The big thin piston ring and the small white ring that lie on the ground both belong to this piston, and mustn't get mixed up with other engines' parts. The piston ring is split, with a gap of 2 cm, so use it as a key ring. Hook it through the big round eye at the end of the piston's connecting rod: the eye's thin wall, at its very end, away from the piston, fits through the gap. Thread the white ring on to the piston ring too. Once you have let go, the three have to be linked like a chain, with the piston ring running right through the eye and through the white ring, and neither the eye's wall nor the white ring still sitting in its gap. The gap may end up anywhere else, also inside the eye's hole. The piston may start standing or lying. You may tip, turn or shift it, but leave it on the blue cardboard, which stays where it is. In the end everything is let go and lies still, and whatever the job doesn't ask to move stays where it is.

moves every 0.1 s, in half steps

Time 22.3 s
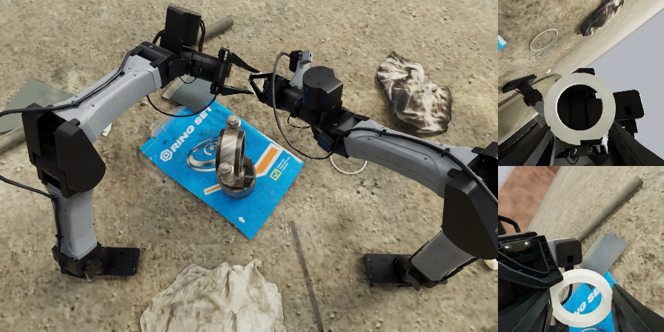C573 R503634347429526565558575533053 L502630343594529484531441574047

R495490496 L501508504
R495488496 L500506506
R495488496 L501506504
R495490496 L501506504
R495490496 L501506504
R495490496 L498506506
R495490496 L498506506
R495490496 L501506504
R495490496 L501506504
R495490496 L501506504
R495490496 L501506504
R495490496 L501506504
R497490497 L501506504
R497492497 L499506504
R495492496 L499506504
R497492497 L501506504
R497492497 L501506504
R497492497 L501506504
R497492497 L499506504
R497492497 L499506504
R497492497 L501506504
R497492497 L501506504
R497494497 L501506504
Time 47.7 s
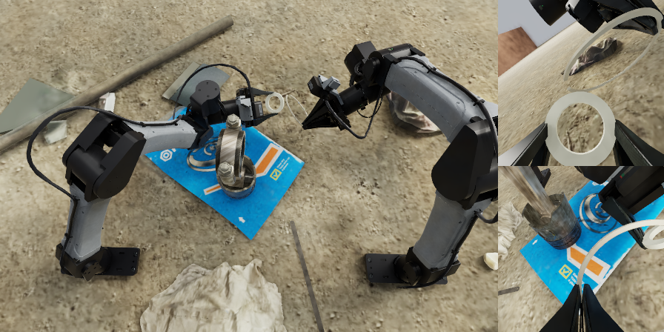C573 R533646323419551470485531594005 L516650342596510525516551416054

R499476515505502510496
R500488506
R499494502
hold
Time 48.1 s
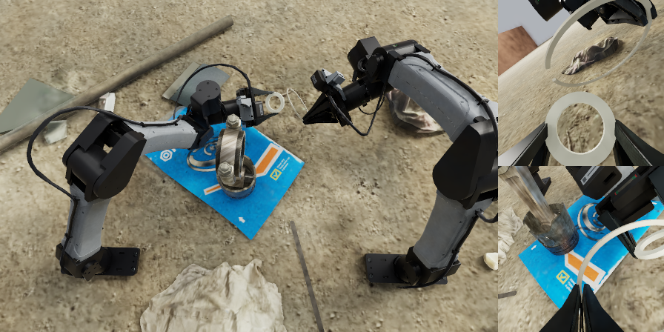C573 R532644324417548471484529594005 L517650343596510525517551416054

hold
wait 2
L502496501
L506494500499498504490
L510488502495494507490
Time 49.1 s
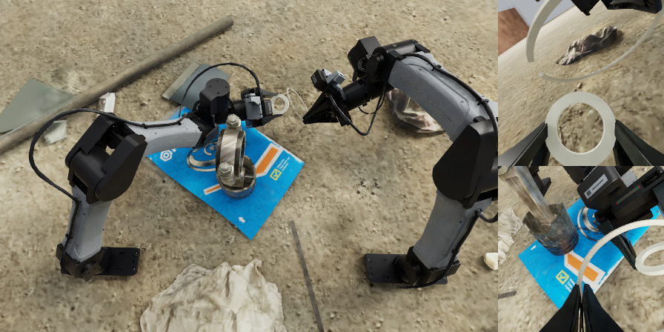C573 R532644324417548472484529595005 L520652344594519528516546413054

L518428519510498495490
L518436515510500495490
L517442511510500495490
L518448509508500496490
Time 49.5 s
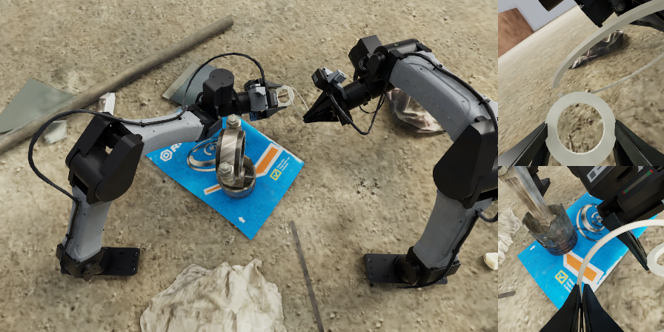C573 R533643325417548472485528595005 L523648346594519529517546413054

R498504495 L520446509508500495490
R496506494 L518450509511502493490
R496506492 L516456508512502491490
R495506492 L518462509510504491490
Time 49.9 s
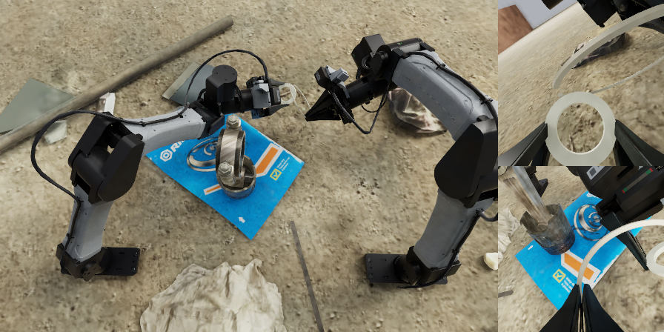C573 R534643326416548474486527595005 L524647347594520529517546413054

R493506491 L519468507507504492490
R491506488 L519472507505506491490
R491502490 L517474506502506490490
R490502488 L517478506499508491490
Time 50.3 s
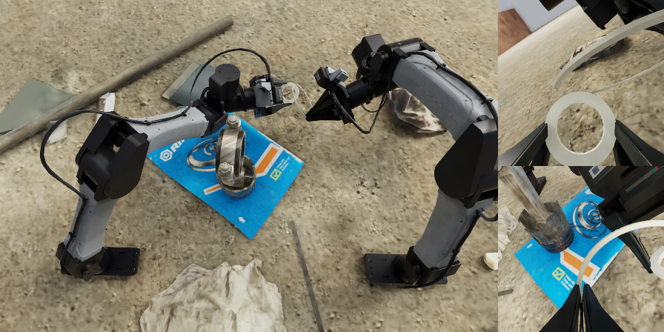C573 R534644326417550474487528595005 L526648348595518526516545412054

R491500490 L517482506495510490490
R491500490 L516486504493512491490
R493500491 L515492501489514490490
R496500494 L511494500486516491490
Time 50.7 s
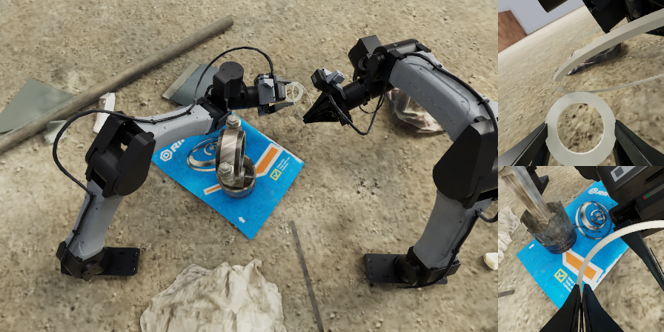C573 R532644325418550472485528595005 L529648349596517522513540409054

L510496497484518490490
R505498504 L508494495483520489490
R507498505 L509496493483522489490
R507498505 L508498490482522491490
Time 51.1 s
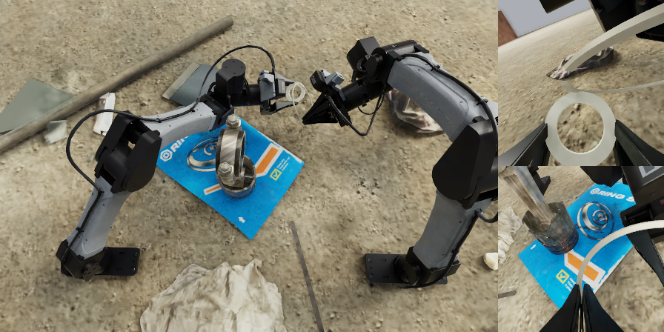C573 R532644324418549471484529594005 L531649350598514515509533406054

R506498506 L507500488480522491490
R506498506 L505500487480522491490
R506498506 L505500487480522491490
R506498506 L505500487480522491490
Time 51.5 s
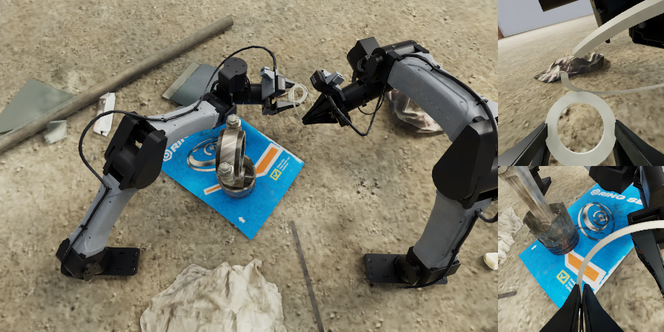C573 R532644324417548471484529594005 L533651349599511505502521402054

R506500506 L503500486480522491490
R504500506 L501498485482522491490
R502500505 L501498485482524491490
L500498487482524491490
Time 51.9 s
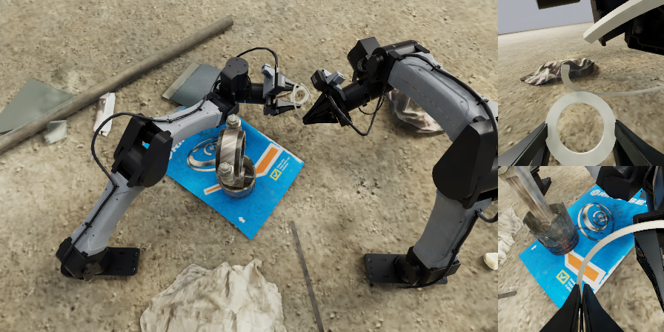C573 R532644324417548471484529594005 L534652349600507496495511401054

L498498487480524491490
L499498485480522491490
L500498483479524493490
L497498484484518496490
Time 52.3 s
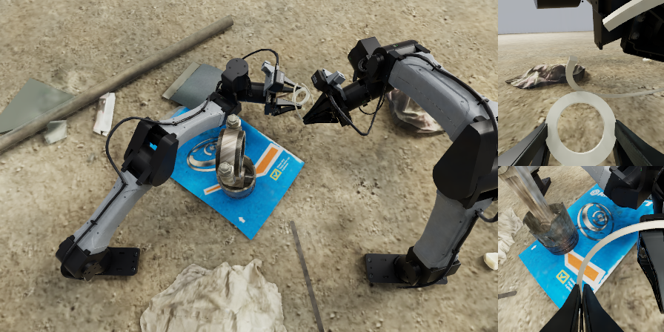C573 R533644324417548472485529594005 L535653348599502487487502401054

L495496485492514497490
L495492490499510497490
L496494494501506498490
L496494494503506499490
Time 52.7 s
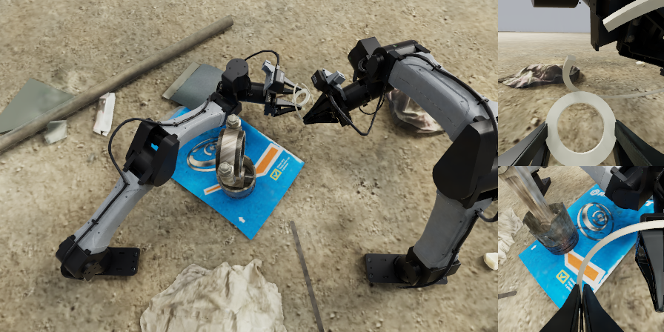C573 R533644324417548472485529594005 L535653347599501484484498401054

L496494494503506499490
L495494496
L496496499
L497496501
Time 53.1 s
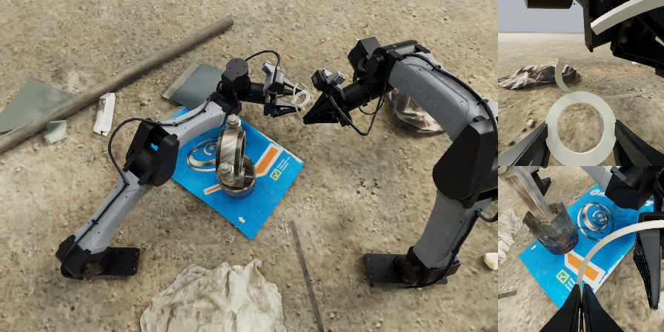C573 R533644324417548472485529594005 L535652346598501482482499402054

L497496503
L499496502
hold
L494502500
L488506498503498499490
L483512494506496502490
L482520491506492506490
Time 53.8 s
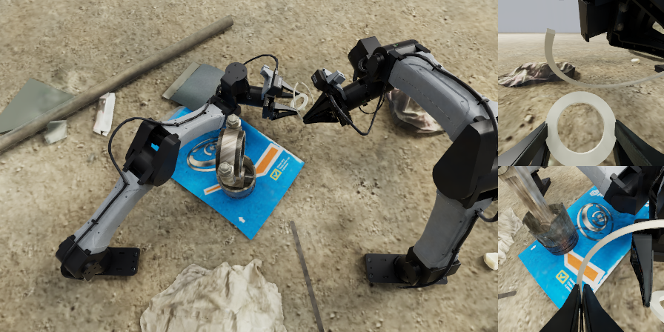C573 R532644324417548472485529594005 L534655346598501482482499402054

L482496496513490505490
L482462502522486499490
L480446508527482497490
L480450510528480499490
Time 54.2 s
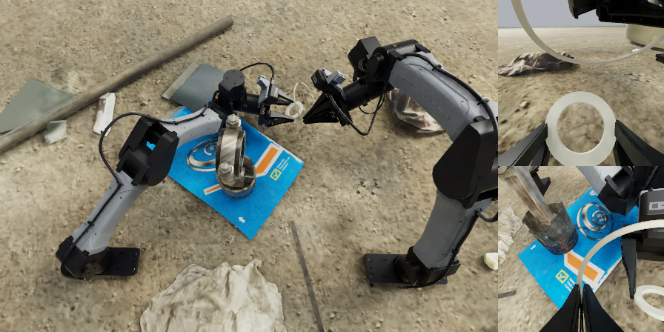C573 R533644324417548472485529594005 L531661343598505483483501401054

L473464511531474503490
L468472512535470504490
L466470513538468505490
L465462515540468508490
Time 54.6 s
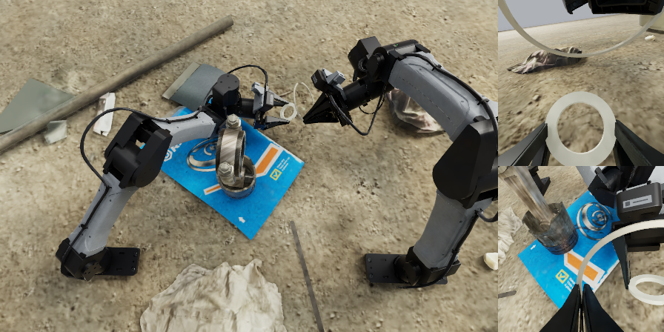C573 R533644324417548472485529595005 L527661341599510495494514401054

L467454516542466509490
L467450514542466507490
L468448512542466507490
L467450509539466510490
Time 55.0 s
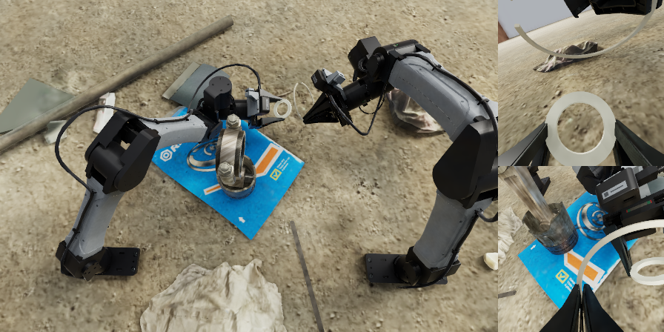C573 R533644324417548472485529594005 L522658342598514511506531405054

L467448509539466510490
L471442504539468510490
L480452501530476506490
L489464500519484505490
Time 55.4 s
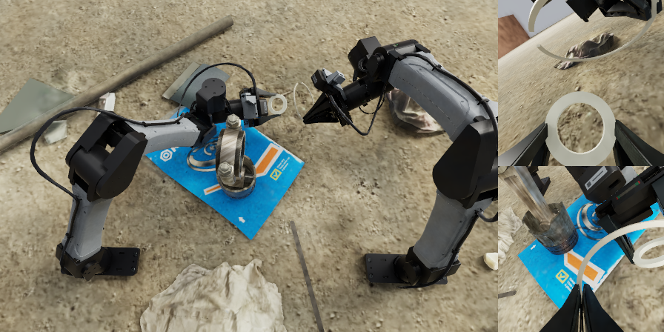C573 R533644324417548472485529594005 L519653343596515524515545412054

L491476501511488504490
L492482497508490503490
L494480494506492502490
L494480494506494502490
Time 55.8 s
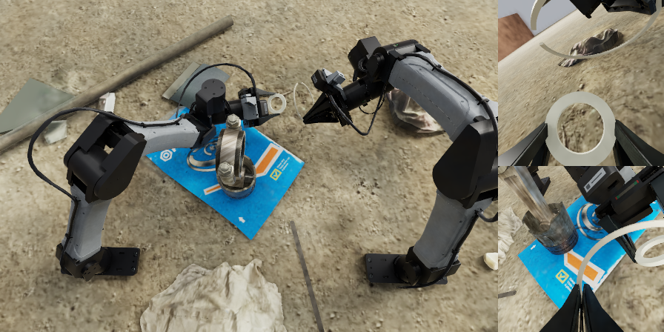C573 R533644324417548472485529594005 L518653343595516527517548414054

L496476494504496499490
L497482497
L498496499
L500504500
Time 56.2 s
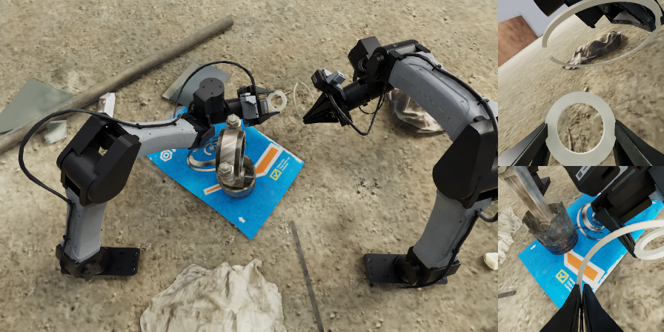C573 R533644324417548472485529594005 L518649343594515529518550415054

L501506498
L501506498
L501506498
L501504498
L500504500
L500504500
L500504500
L500504500
R515498493499500491496 L500504500
R532498488497500484496 L500504500
R531518484498500471496 L500504500
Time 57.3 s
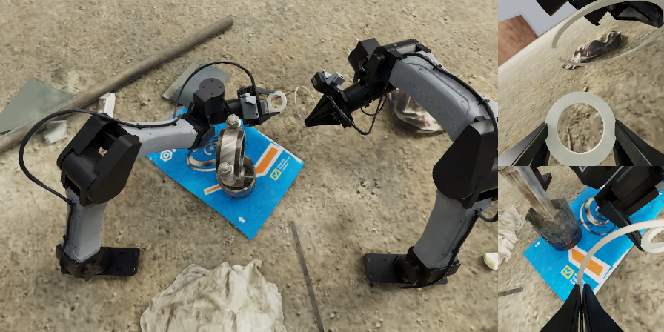C573 R534645322420552469486534593005 L518649343594515529518550415055

R528534487501500462496
R521548484500502453496
R518558481497504450496
R510564474496504447496
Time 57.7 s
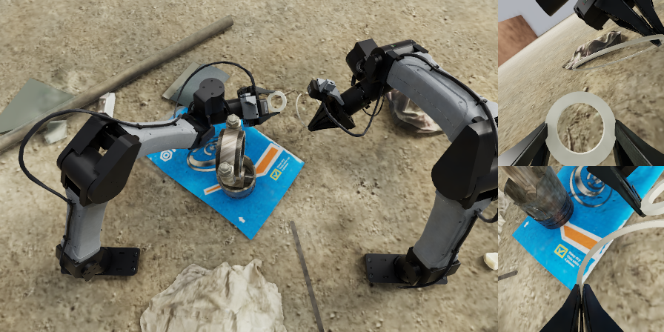C573 R538653322432567470495536593005 L518649343594515529518550415055

R509566469496506445496
R514564473499508444496
R520562475499510444496
R523558478503512446496
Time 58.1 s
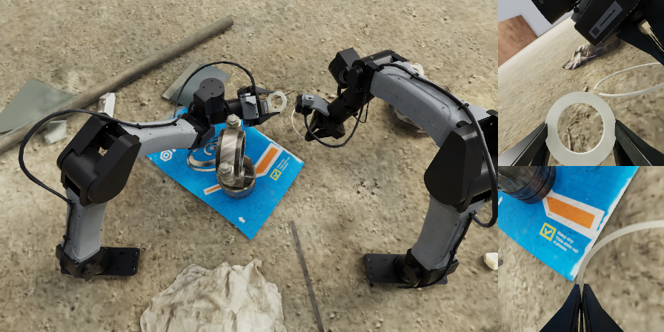C573 R539663319451582471506537593005 L518649343594515529518550415055

R526556480503512444496
R530556481505514444496
R533558486510514444496
R533562486508512454496
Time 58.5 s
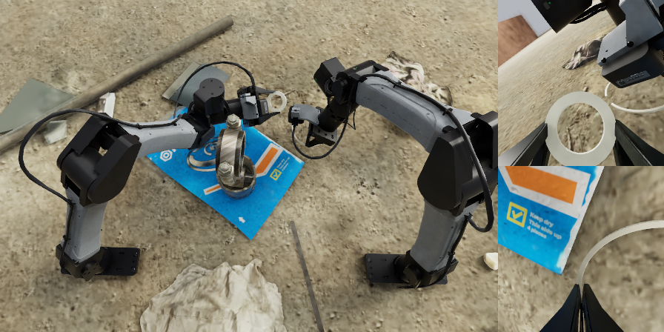C573 R542671318471593476520530593005 L518649343594515529518550415055

R531560486507510464496
R526548486503506474496
R521540484499502480496
R512538485498500489496
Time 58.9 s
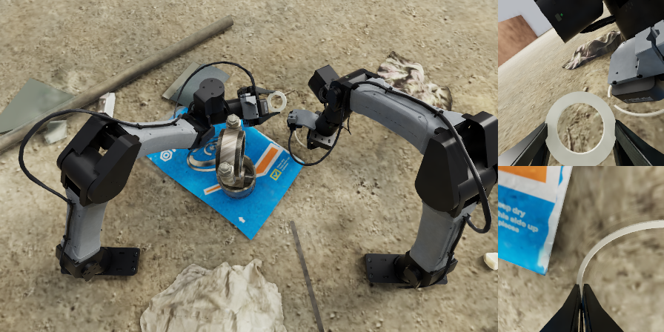C573 R545676319480596481526524593005 L518649343594515529518550415055

R511534483497498490496
R510528478496498492496
R507520479496498492516
R507518481496498494516
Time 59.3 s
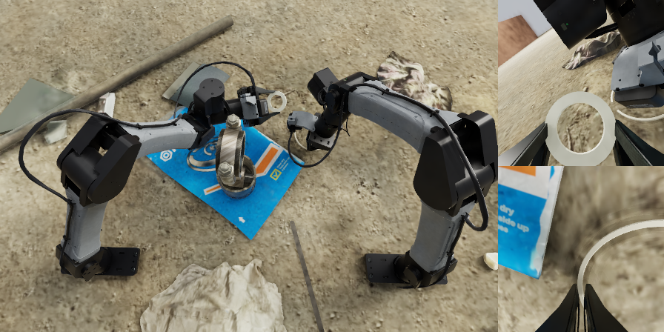C573 R545678319481596481527524593013 L518649343594515529518550415055

R507516481496498494511
R507514481496498494500
R505512485498498495500
R503508491
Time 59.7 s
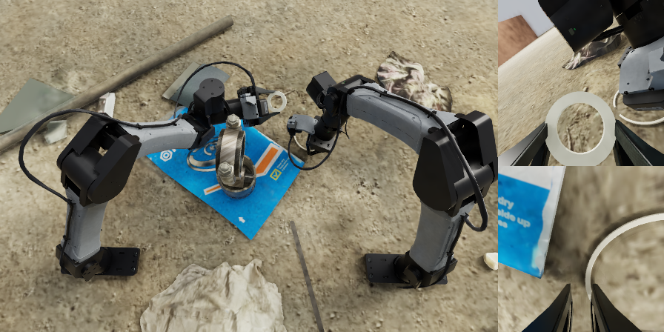C573 R546680317483596479527525593019 L518649343594515529518550415055

R504498495503494499500
R505488498506490500500
R508484496513482500500
R510480495516474502500
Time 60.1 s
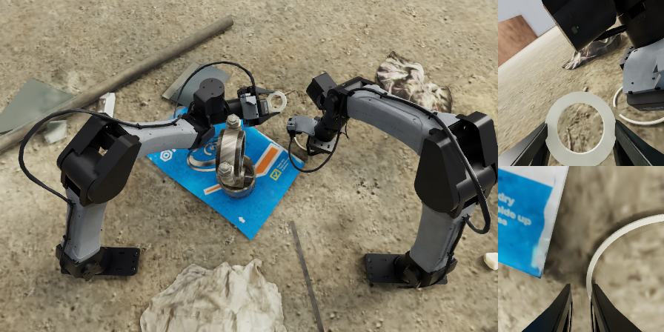C573 R546680317484597481523523595019 L518649343594515529518550415055

R512478496519470500506
R513478498521468501506
R512478502523466502506
R513478505525466503500
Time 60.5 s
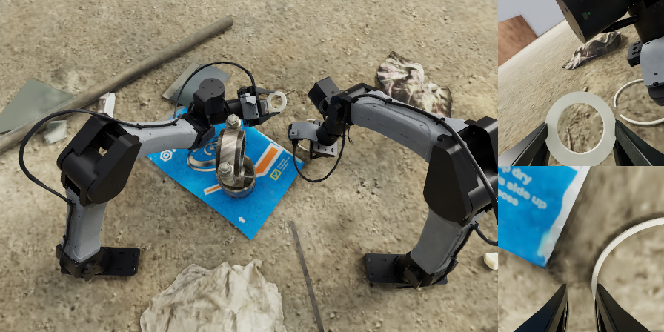C573 R547680316485598486510515598026 L518649343594515529518550415055

R513478505525466503500
R513478505525466503500
R509478503518474502500
R505478504512482502500
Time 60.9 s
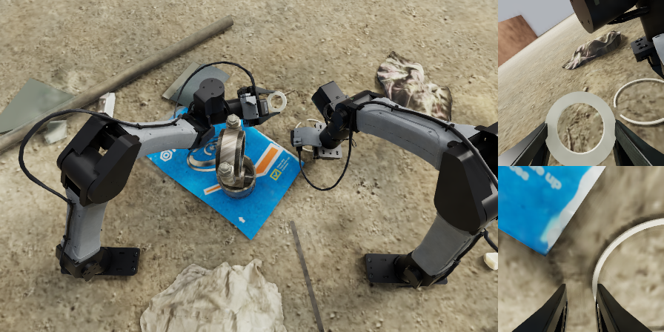C573 R549680316486599492496507600027 L518649343594515529518550415055

R500478506508490503500
R500476506508494503500
R499476508508496503500
R499476508508496503500
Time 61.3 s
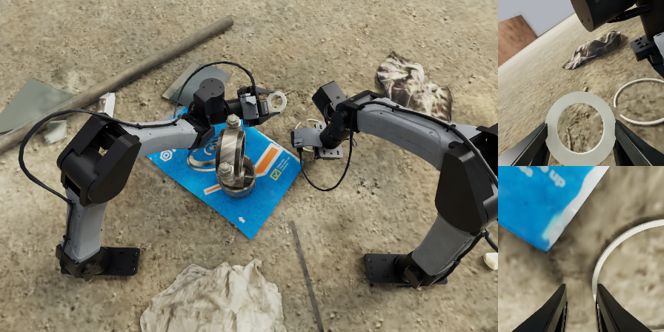C573 R549679316486599493494506600027 L518649343594515529518550415055

R498480506506496502500
R499486504
R499492502
hold
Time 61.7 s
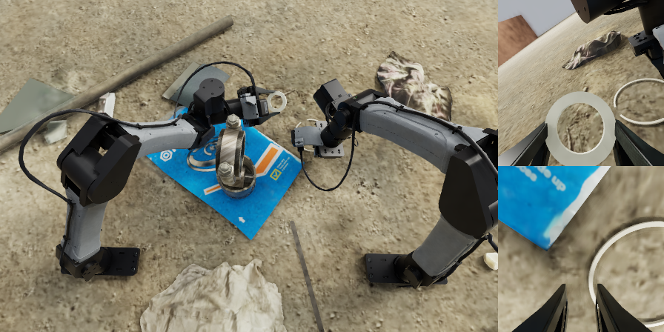C573 R549677317486599495492504600027 L518649343594515529518550415055

R499496502
R499496502
R499498504
R499498504
R499498504
R499498504
R499498504
R499498504
R499498504
R496502511502506501500
R493504519502508501500
R495504515500508500500
R497510509498508499500
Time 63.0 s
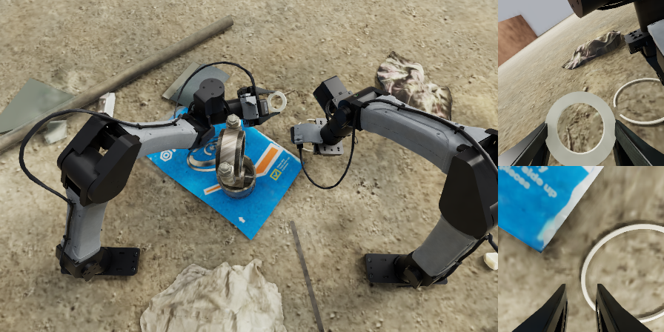C573 R548676318485599497493502600027 L518650343594515529518550415055

R501520503496506499500
R502526501496506499500
R502530501496504499500
R503534499494504498500
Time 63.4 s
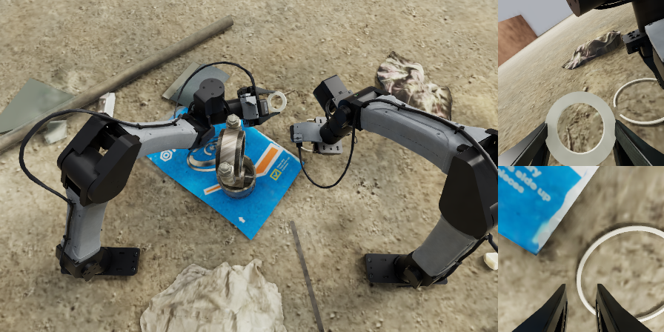C573 R547676320484599499494500600027 L518650343594515529518550415055

R506538494492504497500
R507542492492504497500
R508544490491504497500
R509544486489504496500
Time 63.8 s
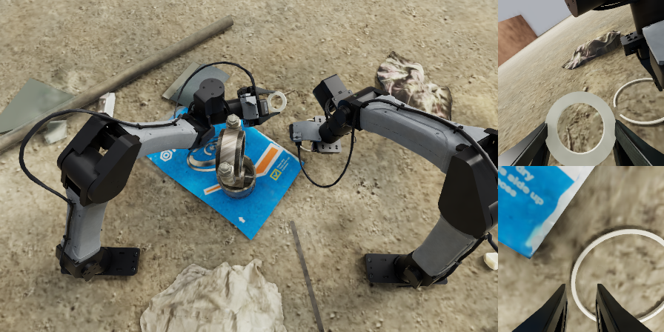C573 R547676321483599500494499600027 L518650343594515529518550415055

R511544483489504494500
R510540484489504496500
R510538484489504496500
R511538483489504496473
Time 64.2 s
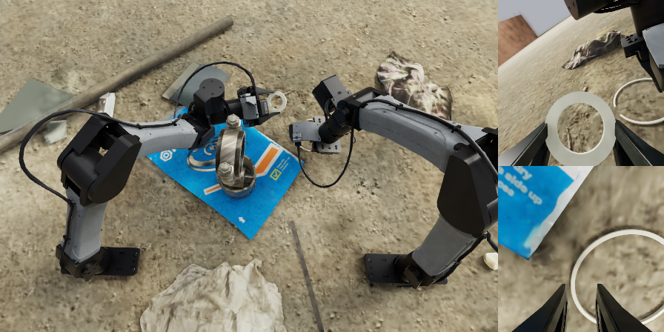C573 R547677321483599500494499600027 L518650343594515529518550415055

R511538483489504496473
R510534484491504497493
R508520490494502498500
R504510495
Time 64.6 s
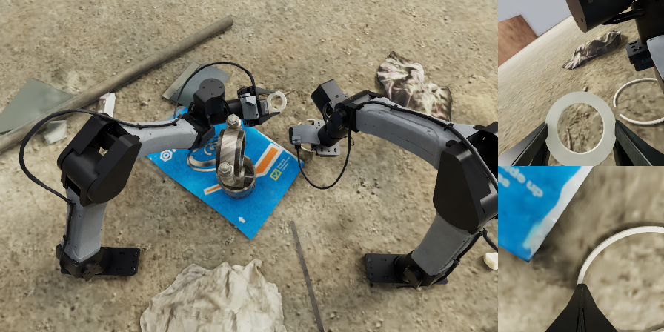C573 R548680319485599497495502600000 L518650343594515529518550415055

R502510494
R503510492
R502510494
R502510494
R502510494
R502510494
R502510494
R502510494
R503510492
R502510494
R502510494
R502510494
R502510494
R502510494
R504498495
R505488498496502499500
R503488499496502499524
R501488503500502500524
R500488506502502501515
R501490515507500498500
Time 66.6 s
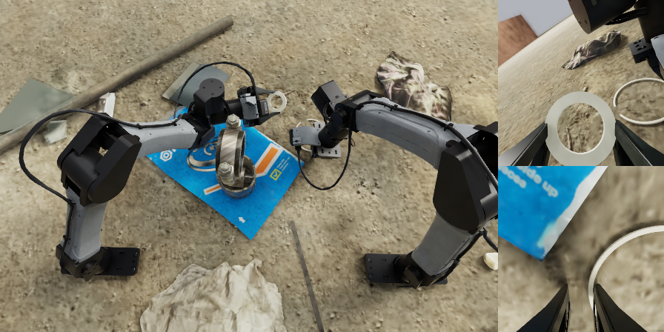C573 R548680317484598493496506600023 L518650343594515529518550415055

R501490515507500498500
R503490516507500498500
R501492515507500498500
R501494515507500498500
R501498515507500498500
R501504515
R502508511
R503510499
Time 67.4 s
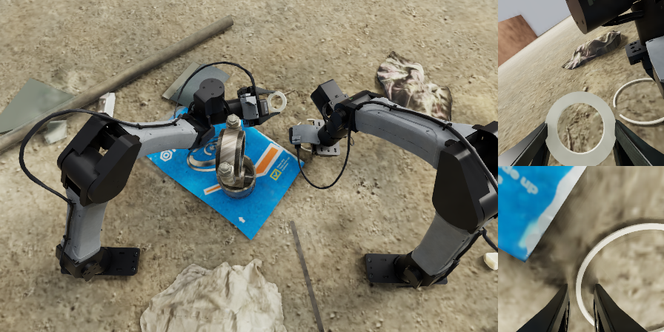C573 R548681320486599498496501600023 L518650343594515529518550415055

R500512494
R501514492
R501514492
R501514492
R501514492
R501514492
R501514492
R502514490
R502514490
R502514490
R502514490
R502514490
R502514490
R502514490
R502514490
R502514490495500502476
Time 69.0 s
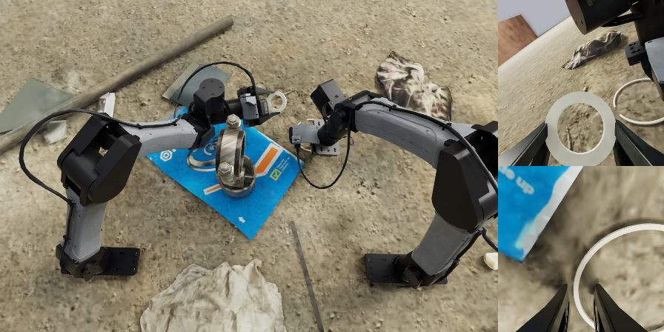C573 R548681320485599499496501600015 L518650343594515529518550415055

R502514490495500502476
R503514486494500500494
R504514484492500499500
R504514484492500499500
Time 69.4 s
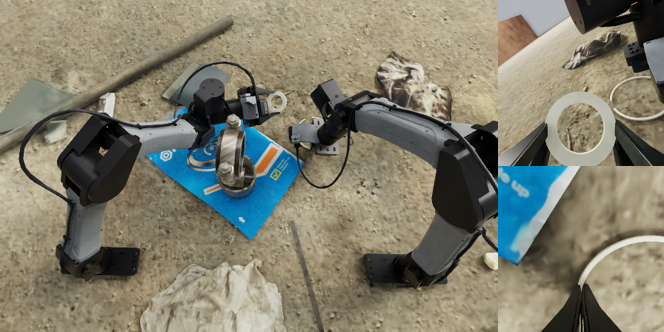C573 R548681321485599500496500600003 L518650343594515529518550415055

R504514484492500499500
R504514484492500499498
R503514486492500499498
R503514486492500499498
R504514484492500499498
R503514486492498499498
R504514484492500499498
R503514486492500499498
R503514486492500499498
R504514484492498499498
R504514484492498499498
R503514486492500499498
R504514484492500499498
R503514486492500499498
R504514484492500499518
R504514484492500499518
R504514484492498499512
